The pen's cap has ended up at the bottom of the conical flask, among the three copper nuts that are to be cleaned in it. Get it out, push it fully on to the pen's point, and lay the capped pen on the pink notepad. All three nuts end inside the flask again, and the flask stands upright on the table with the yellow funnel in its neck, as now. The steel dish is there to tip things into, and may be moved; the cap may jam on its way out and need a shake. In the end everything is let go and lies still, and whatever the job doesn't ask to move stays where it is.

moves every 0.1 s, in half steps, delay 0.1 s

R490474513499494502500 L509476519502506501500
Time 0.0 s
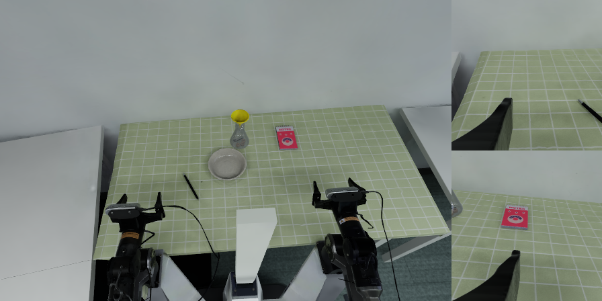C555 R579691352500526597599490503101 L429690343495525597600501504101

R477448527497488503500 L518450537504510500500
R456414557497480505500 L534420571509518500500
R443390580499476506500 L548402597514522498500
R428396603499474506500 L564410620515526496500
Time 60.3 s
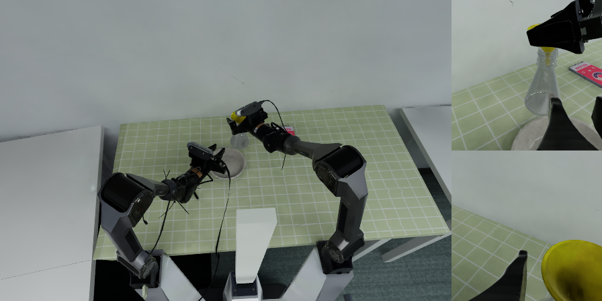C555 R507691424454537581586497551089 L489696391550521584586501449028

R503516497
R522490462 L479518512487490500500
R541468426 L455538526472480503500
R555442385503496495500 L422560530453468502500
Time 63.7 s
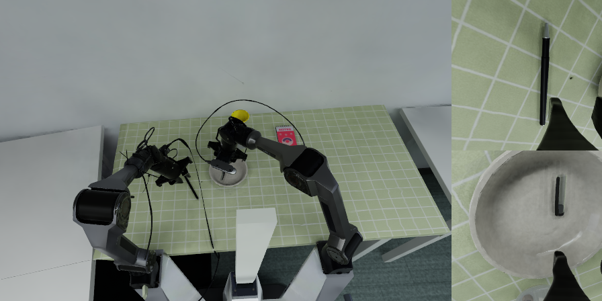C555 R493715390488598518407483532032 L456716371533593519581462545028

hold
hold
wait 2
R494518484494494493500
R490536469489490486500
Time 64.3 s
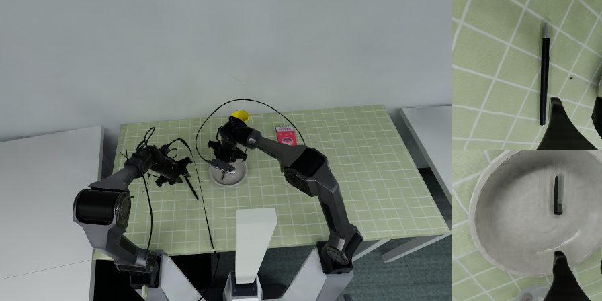C555 R492715389488598518407483532032 L456716371533593519581462545028

R487558461484486482495
R489576462485486480495
R495574478489492486500
R497568492494496493500
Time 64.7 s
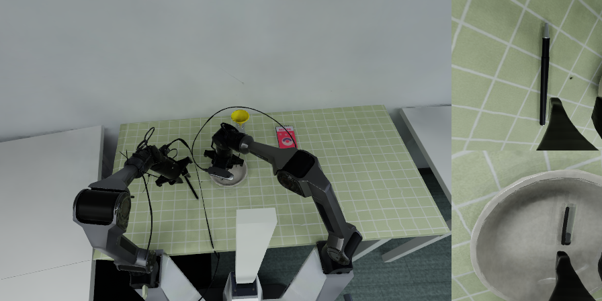C555 R491723384495599511404492526027 L456716371533593519581462545028

R499550502
R498542504
R501530503
R502524501
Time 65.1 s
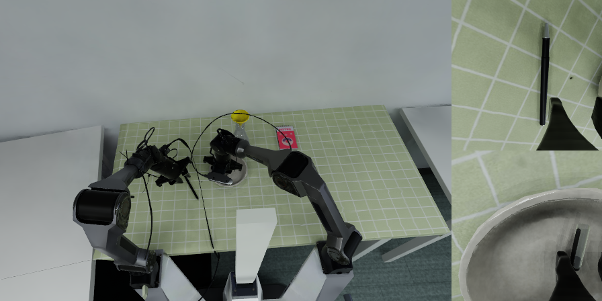C555 R490730383497600509403495525027 L456716371533593519581462545028

R502518501499500497494
R502516501499500497494
R502516501498500499488
R502514501498502499488
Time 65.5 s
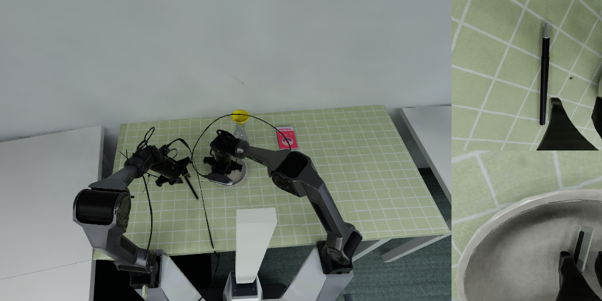C555 R490730383497600509403495525017 L456716371533593519581462545028

R502510501498502499490
R500506500500500500493
R500504500500500500494
R500504500500500500495
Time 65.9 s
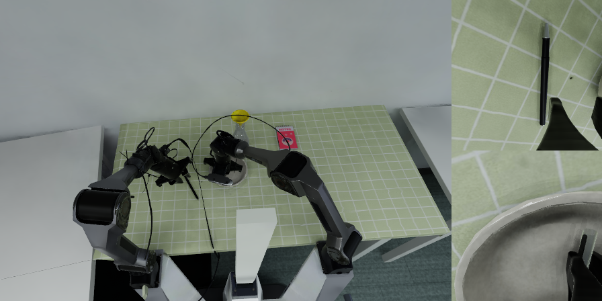C555 R490731383498600509403495525009 L456716371533593519581462545028

R500504500500500500495
R500504500500500500504
hold
hold
hold
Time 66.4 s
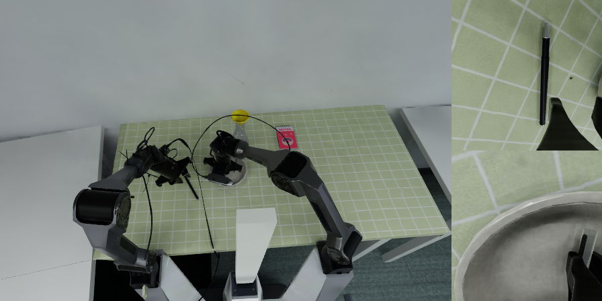C555 R490731383497600509403495525009 L456716371533593519581462545028

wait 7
R501474498
R503448499
R502408501505502504500
R502370505511504510500
R500364529535506534500
R502378549556508555500
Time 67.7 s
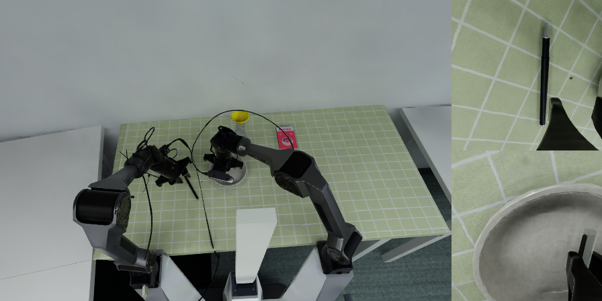C555 R491719383494599513404491525009 L456716371533593519581462545028

R507390543568506573500 L504518482492500518500
R510388531571502581500 L506538463481498535500
R516376490565496587500 L507546466491494562500
R519366458562490590500 L504544478505490579500
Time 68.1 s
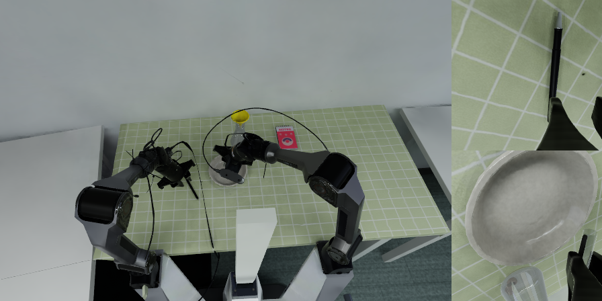C555 R495706386459579545417447516009 L458721366518598512585479549028

R525372432550486583500 L512532512527490570500
R527382422540484576500 L519524540541494554500
R521402430530484560500 L510532544533498529500
R517420440522486548500 L505544537519500511500
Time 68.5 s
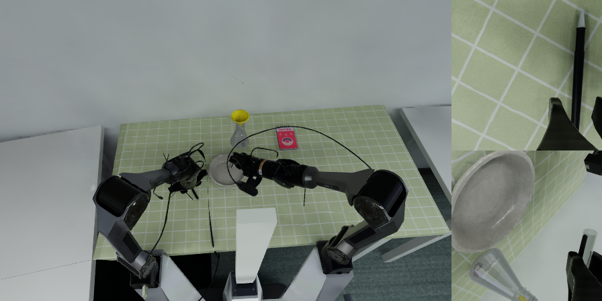C555 R500694375432549555440420497009 L459726368484596523586502551028

R507440466514492531500 L500544524510504502500
R503454488509498519500 L500540509
R499464502506500511500 L499524502
R500468504505502509500 L498512499
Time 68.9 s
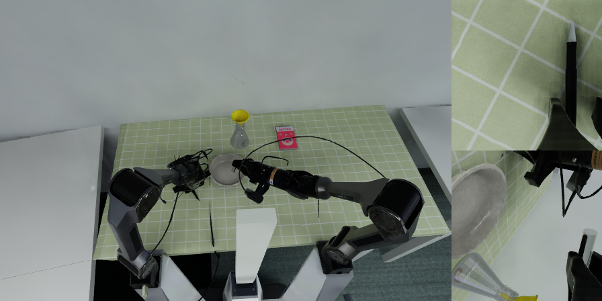C555 R502689369423535554452413489009 L459732372481594529586501551028

R498470504505500509500 L497508497500502500494
R498470504505500509500 L498508495498502499494
R499476502504502506500 L498508495498502499488
R499484502 L500508496497502501488
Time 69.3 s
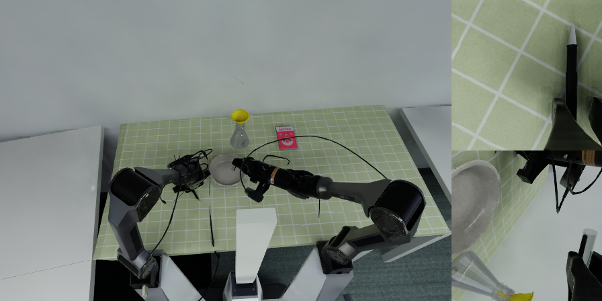C555 R502686369422532554455412488009 L459732372481594530586501551018

R497490501 L501508494499504502490
R497496501 L501508494500504500492
R497496501 L503508495498504499494
L503508495498502499495
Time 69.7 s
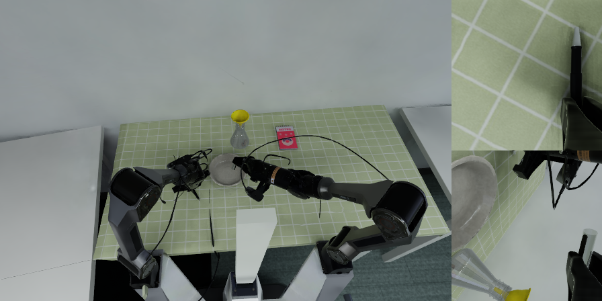C555 R502685369423532555455412488009 L459732372481594529586502551008

L503508495498502499495
L503508495498502499495
L503508495498502499504
L502508496
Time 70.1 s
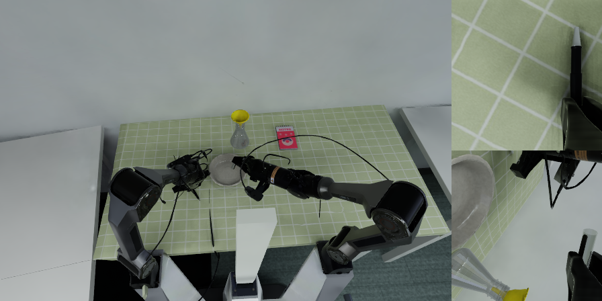C555 R502685369423531555455411487009 L459732372481594530586502551008

L502508496
L502508496
L503508495
L503508495
L502508496
L502508496
L503478493
L504448491
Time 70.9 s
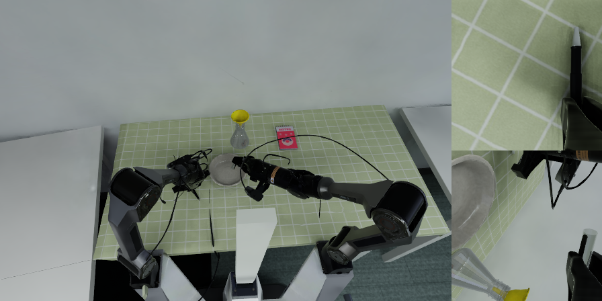C555 R502685369423532555455412488009 L459732372481594529586502551008

L526420472501516494500
L550398459506530487500
L575404442512552479500
L586418429515568476500
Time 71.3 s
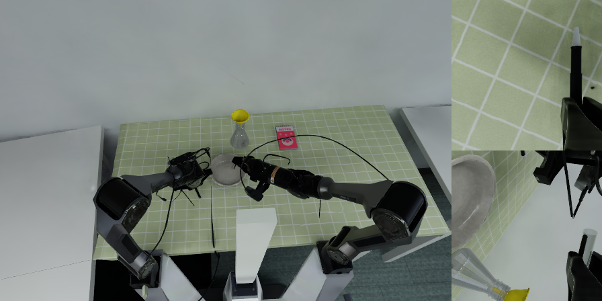C555 R502685369423532555455412488009 L466719367492594534592494538008

L585430420521576474500
L588428419525580470500
L581424416530578468500
L573422413535578468500
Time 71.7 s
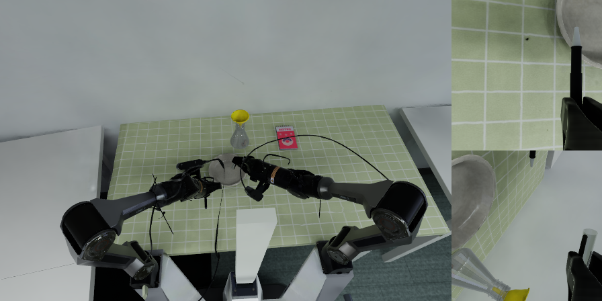C555 R502685369423532555455412488009 L479709354523588541597477495008

L564424419538570469500
L556424427538566469500
L544438472527542479500
L536452512517524488500
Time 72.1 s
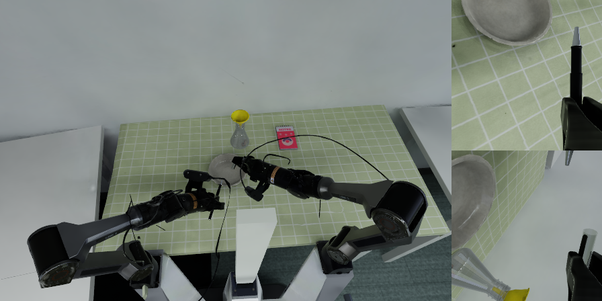C555 R502685369423532555455412488009 L488699342551575542584468456008

L526464530508508493500
L522468534506504496500
L516474523504502495500
L511480514
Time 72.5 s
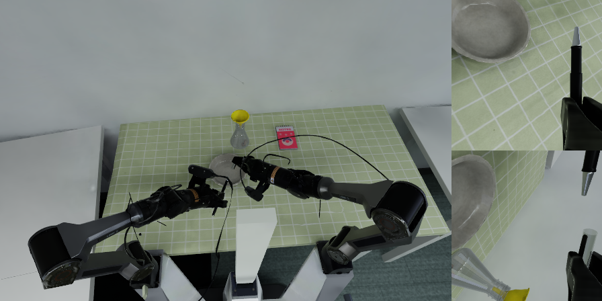C555 R502685369423532555455412488009 L491696346554573542582467452008

L507484508
L506484507
L506482507
L506482507
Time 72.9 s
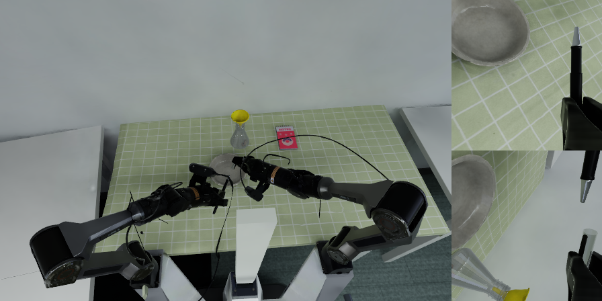C555 R502685369423532555455412488009 L492696346554573541581467452008

L505486504
L503492503
L500496500
hold
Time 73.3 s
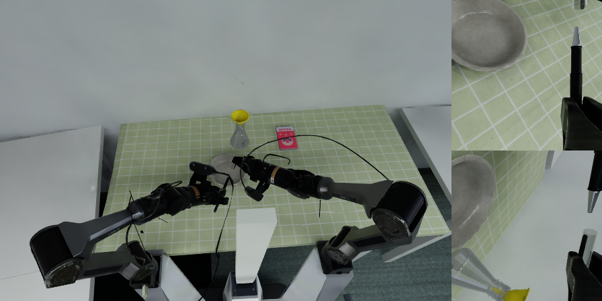C555 R502685369423532555455412488009 L492695347555572542581467452008

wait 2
L501494503
L501490503
L502490505
L502496505
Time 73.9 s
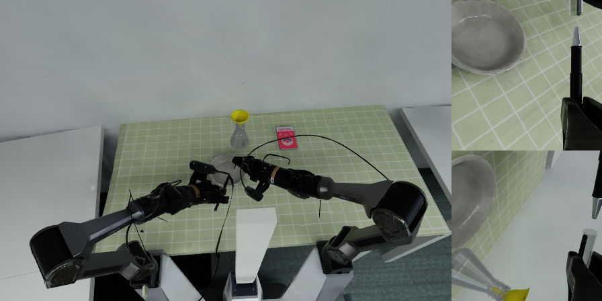C555 R502685369423532555455412488009 L493694348555571543581466452008

L502500505
L501502507
L501504507
L503502508
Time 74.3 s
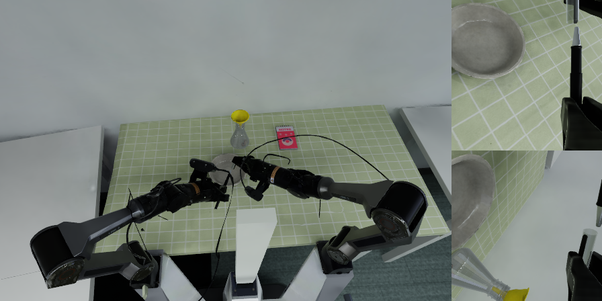C555 R502685369423531555455411487009 L493693349556571543581466452008

L505500509
L506498511
L505498509
R500504500 L504498506
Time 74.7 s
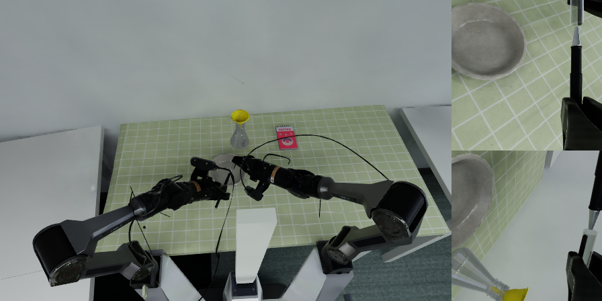C555 R502684369423531555455411487009 L493693350555572542581466452008

R502504501 L503498503
hold
hold
hold
hold
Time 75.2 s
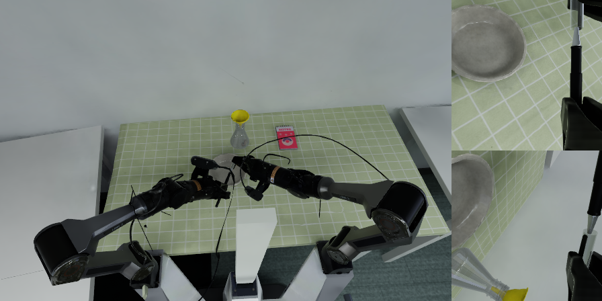C555 R502684369423531555455411487009 L494692350555572542581466452008

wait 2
L503500503
L505498509
L506496511
L506496511
